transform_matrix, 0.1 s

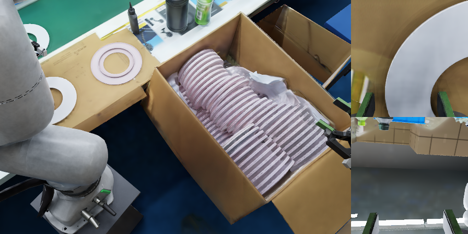R 504 -123 257, 9 100 0, -99 9 -14, 71. L 105 711 20, -1 1 -100, 8 -100 -1, 70. Camera 35 -7 863, 33 26 -91, 62 -78 0
right matrix: 0.136 -0.987 0.086 0.504 -0.013 0.085 0.996 -0.123 -0.991 -0.136 -0.001 0.257; gripper: 0.071
left matrix: 0.997 0.079 -0.012 0.105 0.079 -0.997 0.006 0.711 -0.011 -0.007 -1.000 0.020; gripper: 0.070

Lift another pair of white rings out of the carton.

right matrix: 0.137 -0.987 0.086 0.504 -0.012 0.085 0.996 -0.123 -0.990 -0.138 0.000 0.257; gripper: 0.072
left matrix: 0.997 0.079 -0.007 0.115 0.078 -0.997 -0.012 0.693 -0.008 0.011 -1.000 0.075; gripper: 0.030
